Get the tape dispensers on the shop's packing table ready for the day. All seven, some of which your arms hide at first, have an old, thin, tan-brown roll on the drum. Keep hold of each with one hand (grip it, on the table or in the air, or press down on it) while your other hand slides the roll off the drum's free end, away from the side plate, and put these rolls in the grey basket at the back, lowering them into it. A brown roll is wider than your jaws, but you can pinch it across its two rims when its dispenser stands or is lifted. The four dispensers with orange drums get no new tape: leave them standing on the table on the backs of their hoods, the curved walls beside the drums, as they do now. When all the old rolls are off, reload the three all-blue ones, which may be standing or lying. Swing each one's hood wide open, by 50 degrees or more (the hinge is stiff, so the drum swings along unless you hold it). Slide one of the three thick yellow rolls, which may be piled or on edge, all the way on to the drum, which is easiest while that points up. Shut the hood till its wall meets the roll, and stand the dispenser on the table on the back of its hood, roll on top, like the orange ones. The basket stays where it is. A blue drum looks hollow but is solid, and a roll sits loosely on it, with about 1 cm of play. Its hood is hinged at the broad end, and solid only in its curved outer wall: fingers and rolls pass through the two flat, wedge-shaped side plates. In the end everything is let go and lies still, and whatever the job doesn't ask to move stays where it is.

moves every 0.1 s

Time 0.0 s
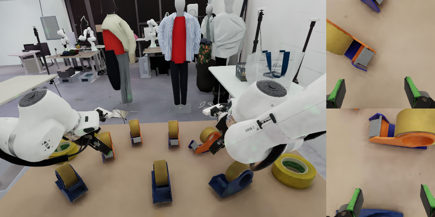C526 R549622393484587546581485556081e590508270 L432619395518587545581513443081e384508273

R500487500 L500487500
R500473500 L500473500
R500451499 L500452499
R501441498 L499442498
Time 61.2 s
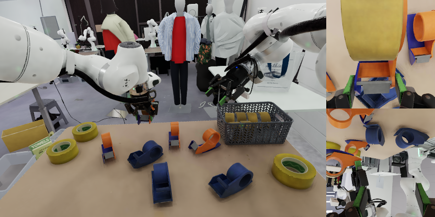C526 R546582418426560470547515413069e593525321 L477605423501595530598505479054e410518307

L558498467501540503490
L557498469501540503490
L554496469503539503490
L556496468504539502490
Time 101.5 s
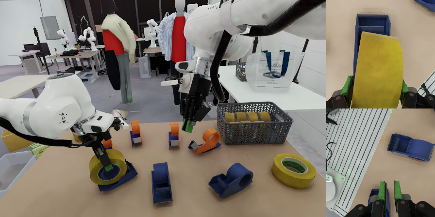C526 R518586373469588465460521589011e583510286 L441622375512599508555500417059e389508270

R564494500500535481500 L501512499
R563495500502535483500 L501507499500500499519
R560495499502534485500 L501504498500500499520
R550497499502529489500 L501504497500500500520
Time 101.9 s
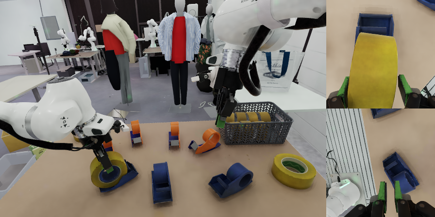C526 R544583373477595480514524596011e587509271 L442624375513599509555500417070e389508271

R541497500502523491500 L501502498500500500513
R547497501503528491500 L498488497
R558495501504535490500 L496474496
R566494498505538491500 L499456495498497500500
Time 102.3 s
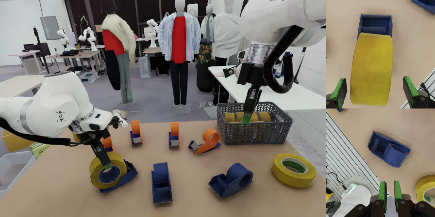C526 R566581374485598492558515580011e587510260 L441617375513599509556500417078e388508269

R563495499506538492500 L504451495496495500500
R562496501507538493500 L527462502490482501500
R564496500508538495500 L546474507485471502500
R563495500509538497500 L563492511482467505500
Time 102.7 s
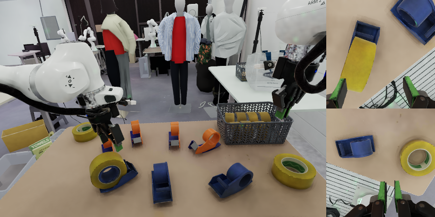C526 R593578374494599508594502535011e584512249 L455602375511599497579490439078e391508274

R563495501510538498500 L561498513482465507500
R548497500508529499500 L558502511483464509500
R533499499506520500500 L560503511484465510500
R513500500503509501500 L554521509486470510500
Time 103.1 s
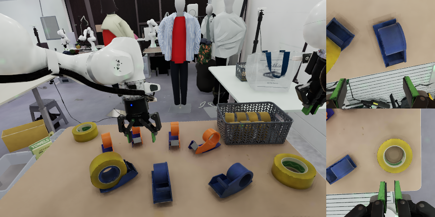C526 R611577374501598519600500497011e580514245 L479604379506597477599492489078e401513302

R505500500 L547538509488474510500
L528540505493484506500
L514528503496493503500
L501509501499497501500
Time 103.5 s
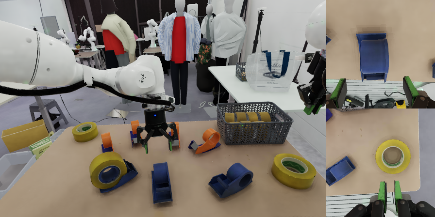C526 R611577374501598520600499497011e580514245 L490618381504595469600499510078e408522317

L500503499
L501501499
hold
hold
hold
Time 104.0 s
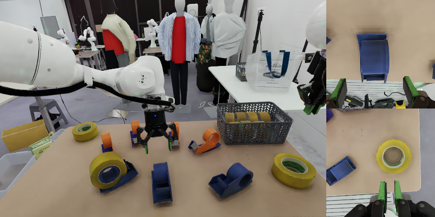C526 R611577374501598520600500497011e580514245 L490618381504595469599500510078e408522317

hold
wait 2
R485500498499490499500 L501509496501500501500
R470500497498481499500 L501519494
R452499495497471500500 L501527492503500500500
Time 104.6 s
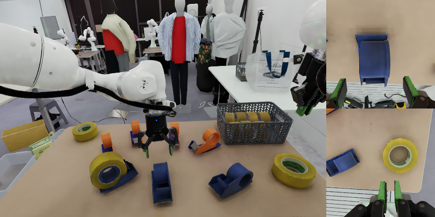C526 R605577374499598518599499511011e581514244 L490622379503595469599501510078e409522317

R446498495496464501500 L500527494
R442497495497461502505 L500522494503500500500
R443497496498461502505 L501519494
R445499496500463503507 L500510498501500501460
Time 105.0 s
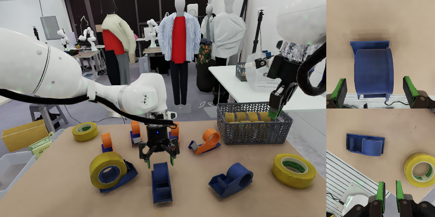C526 R578576371488599510573502569016e588514244 L490632376503596472599500511076e409522317

R445499496500464504500 L499504500501499500460
R455498498500470504500 L499498503501500500460
R463498499500475503500 L500499500500500500460
R458498498502471504500 L500500500500500500460
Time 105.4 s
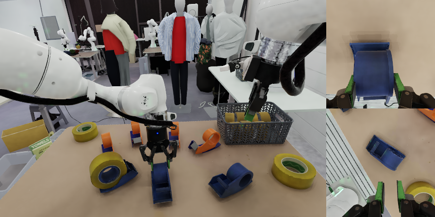C526 R562576370480598505541504591018e593512248 L490632376503596472599500511051e409522317

R447498496503465506500 L500500500500500500460
R441498496504463507500 L500487500498497499460
R443498499505463507500 L501474500496493499460
R443499498507463508500 L500471499492486498490
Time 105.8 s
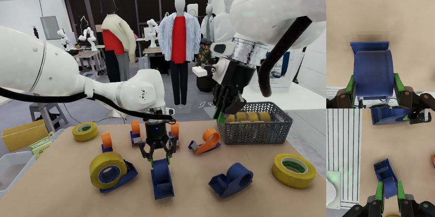C526 R535575367470595497480497598018e596510256 L491626376507595469598500519050e408522316

R442498497507463509500 L501479497489482498490
R456499498506472507500 L501486496484476497490
R468499501504481505500 L502481497479471498490
R486499501502491503500 L502476497476471500490
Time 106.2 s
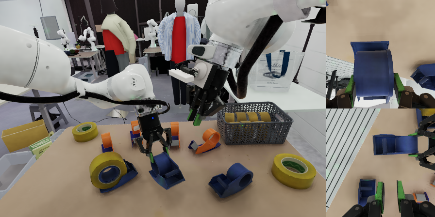C526 R518575366463593492447486583018e595509263 L491619375524584452584507554050e405522318

R496499501 L503477497474472501490
R502499502 L505478497473474503490
L503477497472475504490
L502476498470478505490
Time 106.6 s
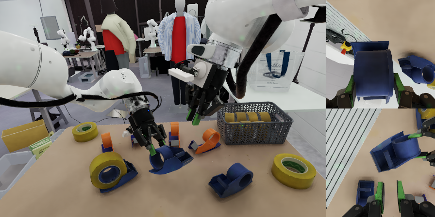C526 R518575367462592491446486583018e595509264 L492610374542563434557538573050e403525324

L503476498469479506490
L503477498467482508490
L503476497467484508490
L502476498466487509490
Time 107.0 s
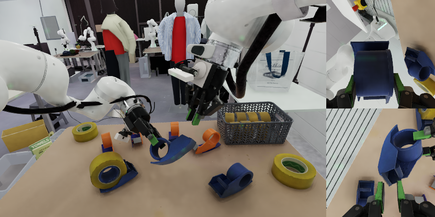C526 R518575367463592491446486583018e595509264 L492602373553538424534572560050e401530330

L502477499465489509490
L502481499473493507490
L502486500481496505490
L501491499491499503490
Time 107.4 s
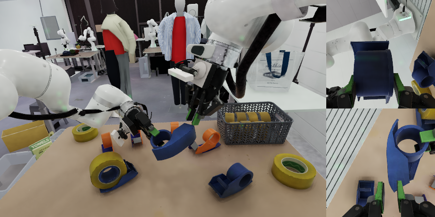C526 R518575367463592491446486583018e595509264 L493595372560513421518594529050e399534335

L500495500497500500490
hold
hold
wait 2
R497511499500498500500
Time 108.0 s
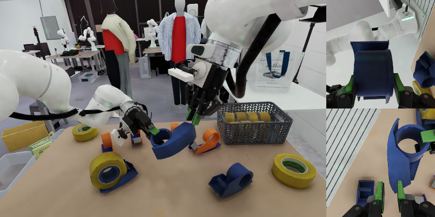C526 R518575367463592491446486583018e595509264 L493594372560512421518594528050e399534335

R495521498500495500500
R491528498500496501500
R489526498
R491520497
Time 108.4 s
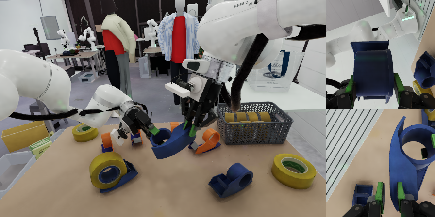C526 R515585366463592489442487581018e594509266 L493594372560512421518594528050e399534335

R492517497
R495509499500500501482
R498503500500500501482
R499499500500500500484
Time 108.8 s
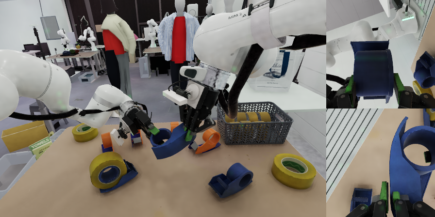C526 R513588365463592489442486581005e593509267 L493594372560512421518594528050e399534335

R500499500500500500494
hold
hold
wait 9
R501500500500497499496
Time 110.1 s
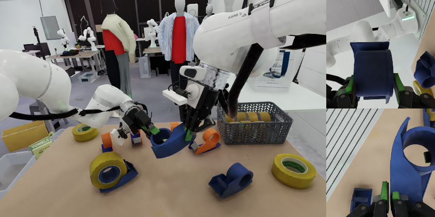C526 R513588365463592489442486580004e593509268 L493594372560512421518594528050e399534335

R502499500499494498496 L500501500500501500490
R504499501498489497496 L499501501500502501490
R504498502497487497496 L500501502500503501490
R505498502497484496496 L499501503501504501490
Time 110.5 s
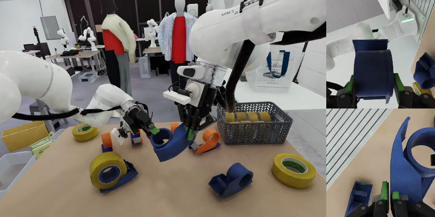C526 R515588366470593481429491570004e591508273 L493594373558513419518595527050e400535336

R506497502496482494496 L499500503501504501490
R506496503496479493496 L499500503501505501490
R507496504495478493496 L500499504501505502490
R506496504496479494496 L500500504500505502490
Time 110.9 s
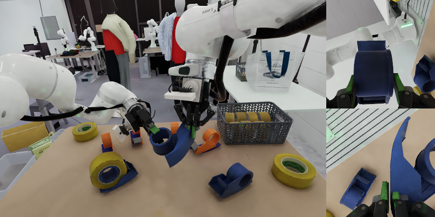C526 R518588367486594469411502546004e585509283 L493594374552515416518594527050e401539339

R506496504496480494496 L500499503500504501490
R504496503497483495496 L500499502500503501490
R503497503497486496496 L500500502501503501490
R502497502498489497496 L500500502501503501490
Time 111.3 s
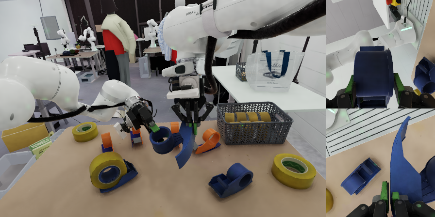C526 R520587368499594465404509526004e580511290 L493594375549515414518595527050e402541340

R502497501498491497496 L500500501
R500498499498495499496
hold
R499499498
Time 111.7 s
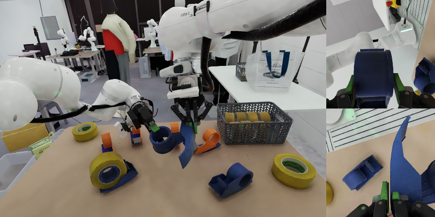C526 R520586369504593463402511519004e578512292 L492594375547516413518595527050e403542341

R499499497
R499499497
R500499498
hold
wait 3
